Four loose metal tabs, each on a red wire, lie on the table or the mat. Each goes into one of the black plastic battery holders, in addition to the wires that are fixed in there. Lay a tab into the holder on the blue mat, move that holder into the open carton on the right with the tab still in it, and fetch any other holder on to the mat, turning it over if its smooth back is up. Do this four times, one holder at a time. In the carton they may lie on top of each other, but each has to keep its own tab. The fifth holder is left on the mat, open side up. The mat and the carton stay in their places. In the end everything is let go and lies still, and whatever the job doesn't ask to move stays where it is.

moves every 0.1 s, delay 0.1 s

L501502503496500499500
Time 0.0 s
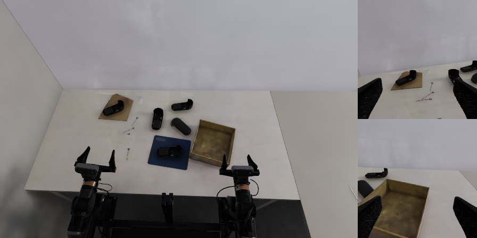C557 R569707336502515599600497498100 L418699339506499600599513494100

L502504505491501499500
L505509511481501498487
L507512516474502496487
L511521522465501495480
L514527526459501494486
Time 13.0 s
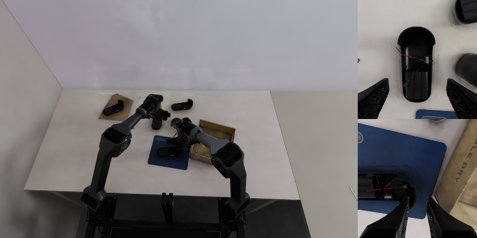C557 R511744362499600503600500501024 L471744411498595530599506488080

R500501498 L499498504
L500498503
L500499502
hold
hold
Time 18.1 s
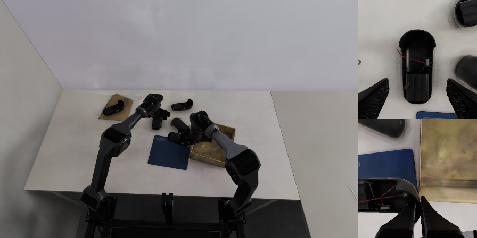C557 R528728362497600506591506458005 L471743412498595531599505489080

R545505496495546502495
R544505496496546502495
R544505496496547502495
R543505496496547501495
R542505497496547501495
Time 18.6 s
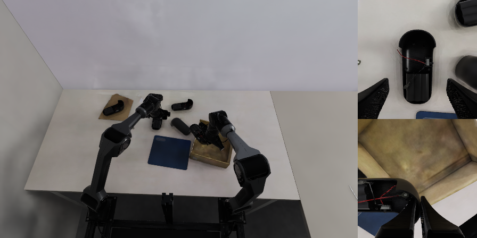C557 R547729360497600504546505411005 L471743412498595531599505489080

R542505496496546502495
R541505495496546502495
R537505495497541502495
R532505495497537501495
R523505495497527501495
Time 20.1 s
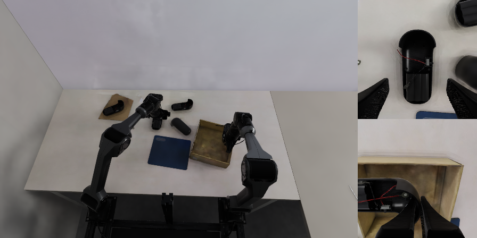C557 R566729358497600502470501405005 L471743412498595531599505489080

R500502499
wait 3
R499509499
R499516498498500500495
R499529499
R499538502
R499542503
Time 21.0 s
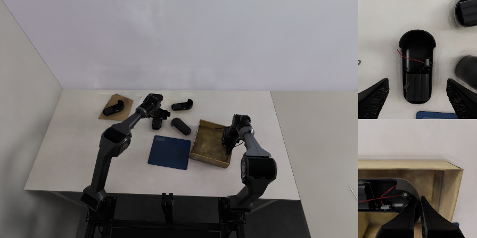C557 R566738356497600498470497405005 L471743412498595531599505489080

R498543503
R498533504
R498524504
R498512504
R497505503
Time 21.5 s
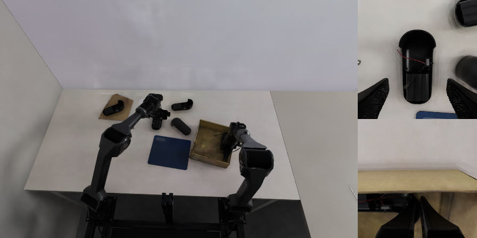C557 R567751356498600499468498405005 L471743412498595531599505489080

R497501503
R497501502
R498501501
R498501501
R498501501
R498501501
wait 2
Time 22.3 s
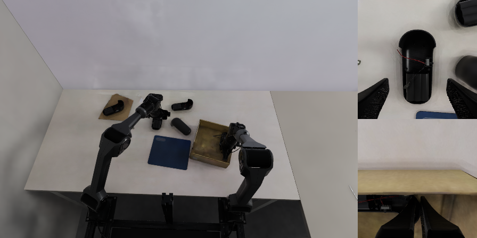C557 R566751357498600500469499405005 L471743412498595531599505489080

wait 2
R500499500500499500514 L500508501
R500499500500500500505 L500517503
R500499500500500500510 L500529505
R500499500500501500505 L498538505499499501500
R501490500 L498537503
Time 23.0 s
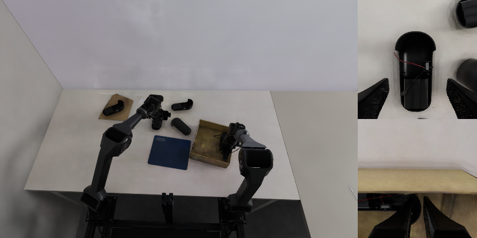C557 R566752357497600500470499404017 L472750414499595532599505488080

R501482500 L498531502
R497469500502489499500 L497518501500499501483
R493459502505478498500 L497508500500499501483
R489460502507465497500 L497503500500499501484
R488466501508457496500 L497501499500500501492
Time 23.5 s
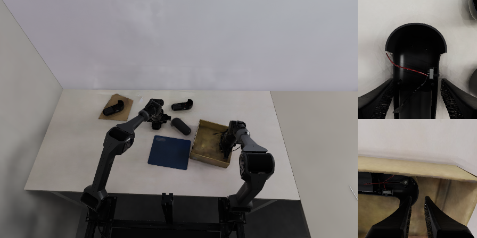C557 R563742357497600502488502401017 L472757414499595531599505490060

R490473500508457495506 L497501499500500501480
R492476501507459495505 L497502499500500501481
R495481501506469495500 L498502499500500501482
R497484501505477496500 L498502499500500501482
R500488502503488497500 L499496497
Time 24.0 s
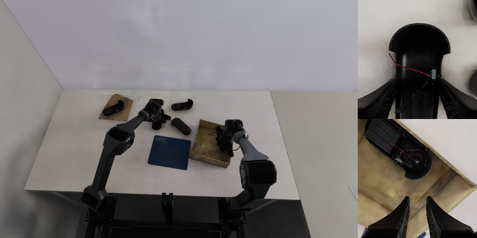C557 R559735358497600509538510408022 L471757414499595531599505490059

R502491502502494498500 L500490495
R504493502502497498500 L502479491
R504493502502498498500 L503469488
R504493502 L505467488
R504493502 L506470489
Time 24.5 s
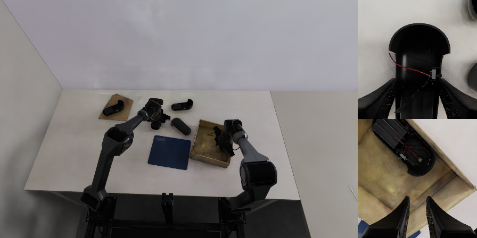C557 R559735358497599510542510410022 L471751412498595531599506490059

R503494502 L504481492
R502496502 L503489494
R501498501 L502493496
L502494497
L502494497
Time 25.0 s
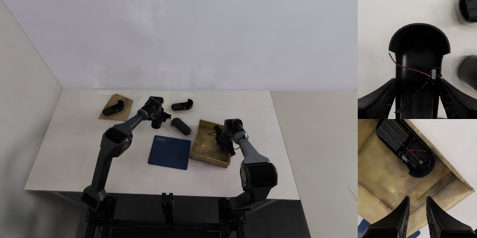C557 R560733358499599511543511411022 L472748411498595531599506490059

L502494497
L503494498
L502495499
L502497500
L501498501
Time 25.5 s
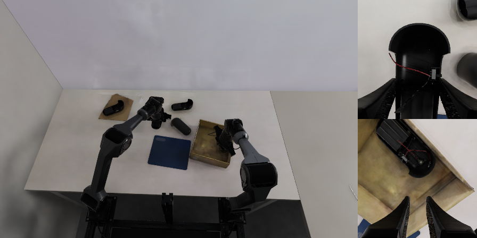C557 R560733358499599511543511411022 L472747410497595531599506490059

L501498501
hold
hold
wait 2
L501495498499502500490
L502489496499505500490
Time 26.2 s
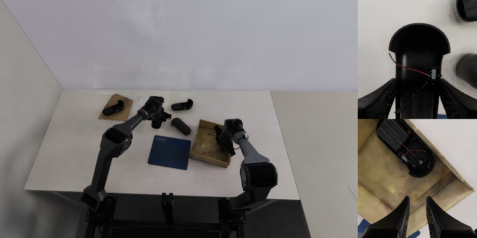C557 R560733358499599511543511411022 L472746410497595531599506490059

L505490488497516502490
L508494481496525504490
L512501471494536505490
L514508465492542505490
L514511461492546505490
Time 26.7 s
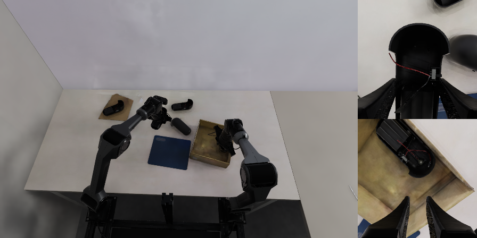C557 R560733358499599511543511411022 L477743403503596526590509457059

L514511461493547504490
L514511461494548502490
L515510461494548501490
L515510461495548499490
L515510461495548498490
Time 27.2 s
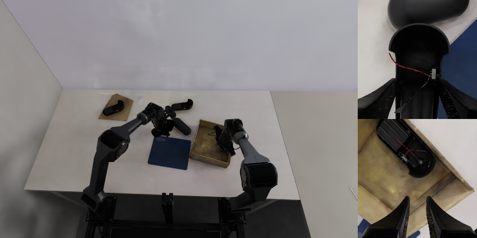C557 R560733358499599511543511411022 L485746388514598512543505410059

L515510460496548496490
L515509460497548495490
L514509459497547494490
L514509460498546492490
L512512464498541492490
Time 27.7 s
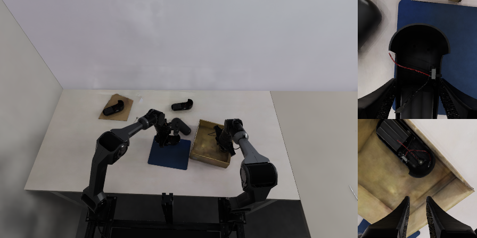C557 R560733358499599511543511411022 L493748371524597496479502402059

L511514468498535492490
L507519479498522495490
L503522488498511497490
L501523494499504499490
L499523496
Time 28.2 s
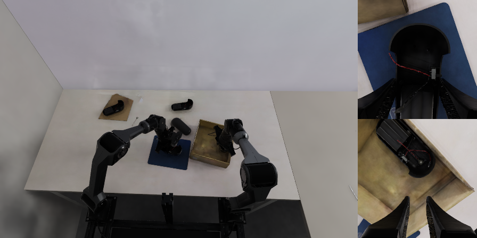C557 R560733358499599511543511411022 L496752363529595487450503414059

L499518497
L499513496
L499510496
L499510496
L499509496
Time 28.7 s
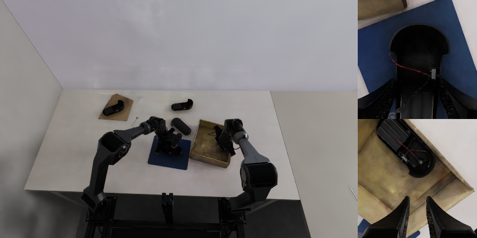C557 R560733358499599511543511411022 L496754363529595487450504414059

L499509496
L499508496
L500505498
L500502499
hold
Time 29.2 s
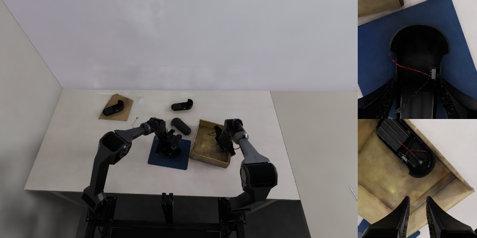C557 R560733358499599511543511411022 L496756362528595486450502414059

hold
L500501500499500500514
L500500500
L500500500500500500513
L500498501
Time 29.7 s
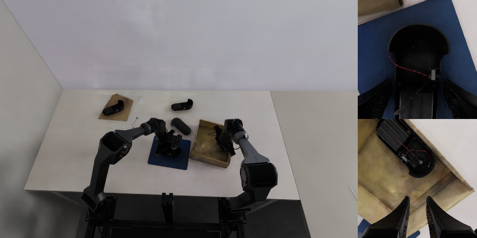C557 R560733358499599511543511411022 L496757362528595485450502414073

L500489502
L500481501
L490471507500495502500
L480462512499490504500
L464472521499483507488
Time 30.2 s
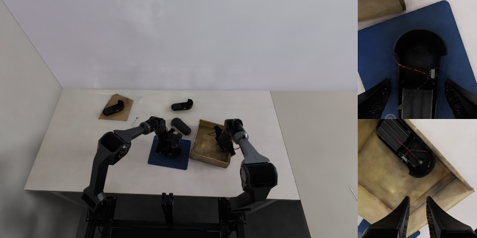C557 R560733358499599511543511411022 L495751363529595486453501412074

L451484528499478510488
L439496534499472512484
L431501538499469513489
L427502540500466513484
L425503541500465512489
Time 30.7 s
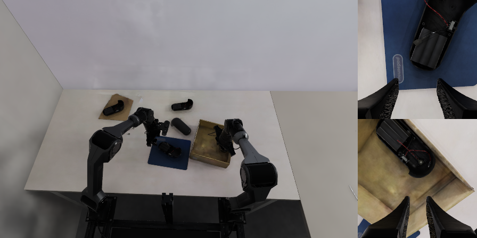C557 R560733358499599511543511411022 L472749378519598494490496401047

L425505541501465512484
L425507540501465512489
L432507535501469511487
L439506532501472510492
L454504523501480507493
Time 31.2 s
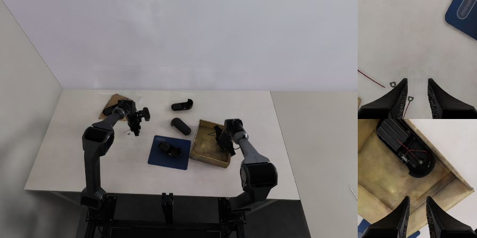C557 R560733358499599511543511411022 L443753396506600502536500407024

L465502516501485506500
L480500508500492504500
L489499504500496503500
L493498501
L494498500
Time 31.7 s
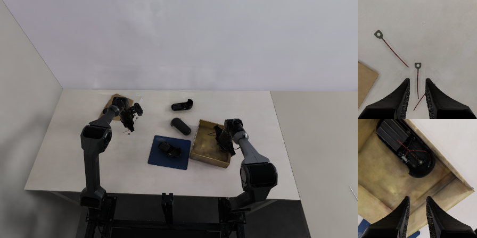C557 R560733358499599511543511411022 L435754401502600504547502412021

L495498499
L495498499
L496499500
L498499500
hold
hold
